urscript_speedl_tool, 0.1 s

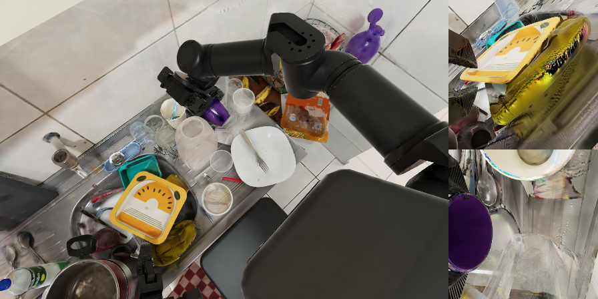R -39 739 401, 31 91 26, 64 -40 65, 86. L -251 751 -63, -40 62 67, -29 61 -74, 27. Camera 925, 0 95 32, 100 0 0

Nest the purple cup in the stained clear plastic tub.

speedl(in_tool([-0.048, 0.002, -0.227, 1.33, 0.17, 0.16]), a=5) # right
rq_move(73) # right
speedl(in_tool([0.000, 0.000, 0.000, 0.00, 0.00, 0.00]), a=5) # left
rq_move(180) # left
